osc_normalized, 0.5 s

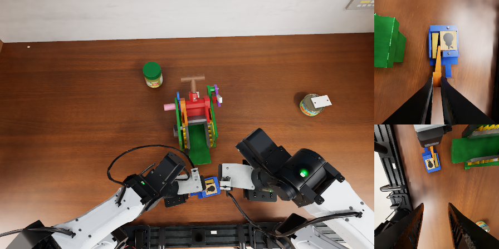R 146 -127 163, 9 12 -99, 99 -7 8, 45. L 146 37 21, 8 -48 -87, -98 -19 2, 13. Camera 67 31 785, 36 0 -93, -2 -100 -1

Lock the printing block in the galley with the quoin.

[0.000, 0.000, 0.000, 0.000, 0.000, 0.000, 0.06, 0.002, -0.066, -0.004, 0.000, 0.000, 0.000, 1.00]
